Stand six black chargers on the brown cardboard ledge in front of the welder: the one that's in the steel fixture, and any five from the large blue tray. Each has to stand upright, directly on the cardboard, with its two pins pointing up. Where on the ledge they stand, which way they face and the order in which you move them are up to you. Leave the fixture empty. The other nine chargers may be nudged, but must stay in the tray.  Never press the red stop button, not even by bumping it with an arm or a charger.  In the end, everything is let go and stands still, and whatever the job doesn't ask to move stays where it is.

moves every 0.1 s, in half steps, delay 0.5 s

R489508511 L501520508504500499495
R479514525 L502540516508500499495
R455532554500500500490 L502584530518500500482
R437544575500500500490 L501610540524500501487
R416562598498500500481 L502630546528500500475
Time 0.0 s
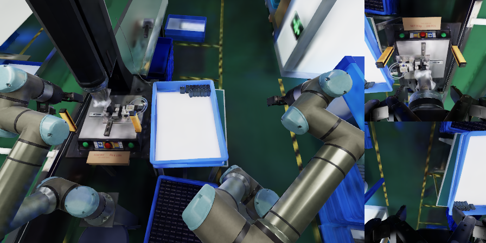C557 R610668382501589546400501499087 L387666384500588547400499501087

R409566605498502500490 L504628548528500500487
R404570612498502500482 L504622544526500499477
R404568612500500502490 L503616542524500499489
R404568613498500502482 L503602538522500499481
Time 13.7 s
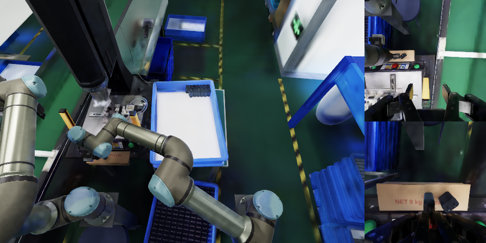C557 R387773368500599512400500501003 L338687376500600508400500501059

hold
hold
R500502500
R500504500
R500504500
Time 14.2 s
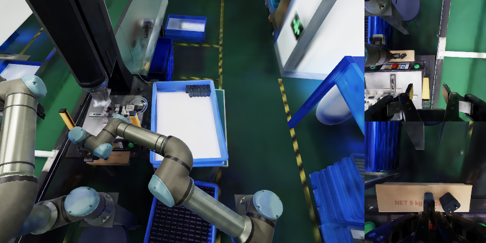C557 R387773368500599512400500501003 L338687376500600508400500501059

R500504500
R500506500
R500506500
R500508500
R500500500
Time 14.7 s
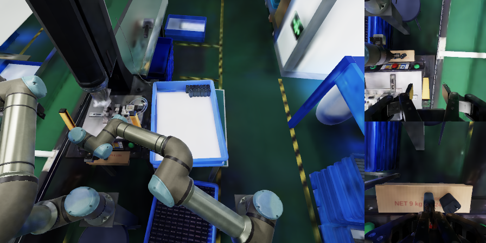C557 R387774368500599512400500501003 L338687376500600508400500501059

hold
R502498500
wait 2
R500498500500500500514
R500496500500500500510
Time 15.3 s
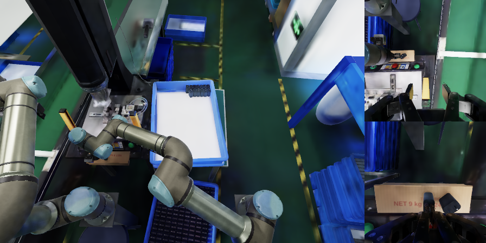C557 R387774368500599512400500501003 L338687376500600508400500501059

R500494500500500500510
R500492500
R500468500
R500446500
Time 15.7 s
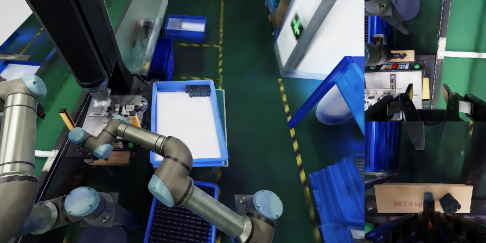C557 R387774368500599512400500501003 L338687376500600508400500501059

R531416504
R561400506
R608402510
R627416512
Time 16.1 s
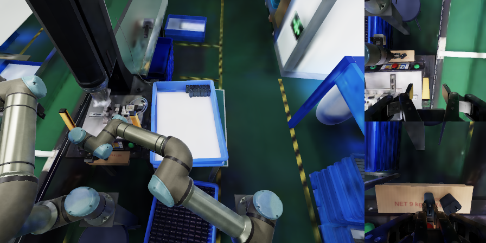C557 R387773367501599512400500501013 L338687376500600508400500501059

R643426513
R643424513
R645426513
R645426511
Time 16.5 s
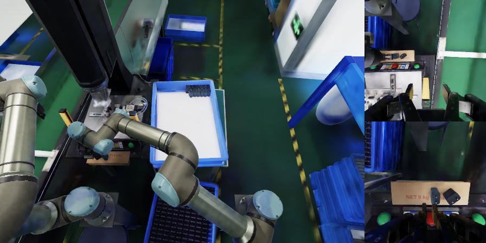C557 R397757368501599512400501501013 L338687376500600508400500501059

R642430522
R643434532
R638446554500498502500
R636452567500496502500
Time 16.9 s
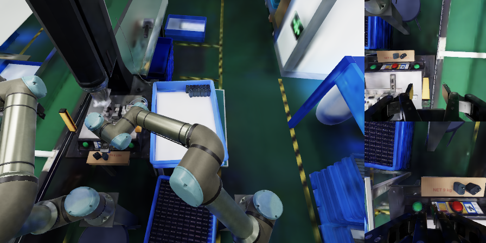C557 R423744370501599512400501501013 L338687376500600508400500501059

R625468592500490500500
R617476606498486500500
R601492624498482500500
R592500631498484502500
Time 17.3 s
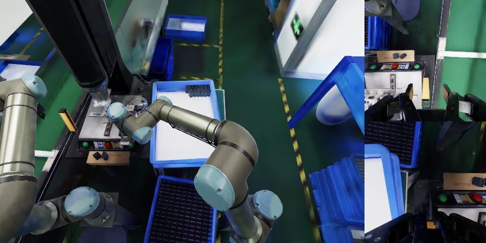C557 R449733375500599512400500500013 L338687376500600508400500501059

R584506636500484502500
R583510638498484502500
R581510639498484500500
R583510638498484500500
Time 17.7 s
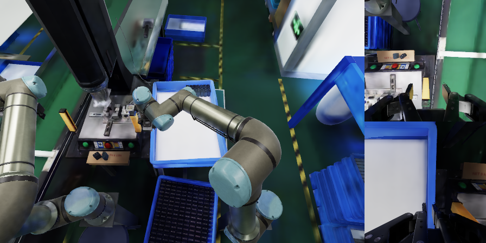C557 R470728394499599511400500493013 L338687376500600508400500501059

R583510638500484500500
R583510638498484502500
R581514639498484500500
R583516638498484500500
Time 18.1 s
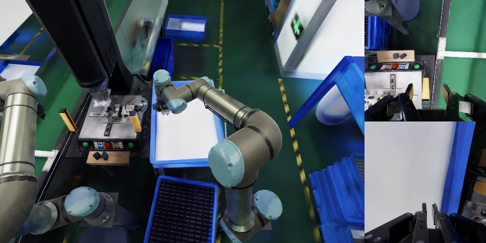C557 R486729418497599510402499482013 L338687376500600508400500501059

R580528633500486500500
R577538627498486502500
R569550614498492502500
R562558605
